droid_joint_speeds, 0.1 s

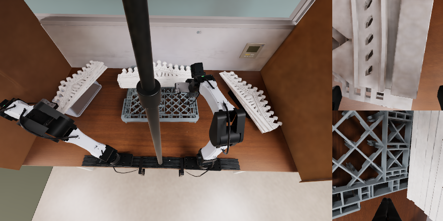R joints 11 93 77 -44 -3 -84, 398 -159 190, 48 16 -86, 86 8 50, 0. L joints 71 109 90 -59 12 78, 173 616 137, 27 10 -96, -15 -98 -15, 93. Camera -145 -47 863, 50 2 -86, 5 -100 0

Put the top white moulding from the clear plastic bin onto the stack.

[0.00, 0.00, 0.00, 0.00, 0.00, 0.00, 1.00, 0.00, 0.00, 0.00, 0.00, 0.00, 0.00, 0.00]
